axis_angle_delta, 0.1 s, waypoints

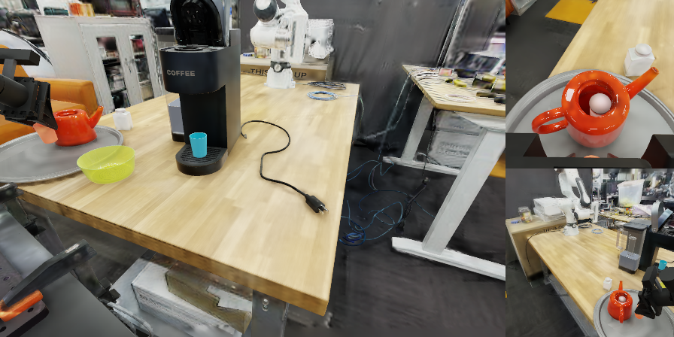R 355 345 76, 67 40 -62, 50 -86 -2, 35. Camera 130 -445 323, 73 46 -51, 54 -84 2

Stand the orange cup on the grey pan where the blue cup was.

position: -1.3 -0.9 -2.8; rotation: -0.70 0.65 -0.30 3.6; gripper: 2.7
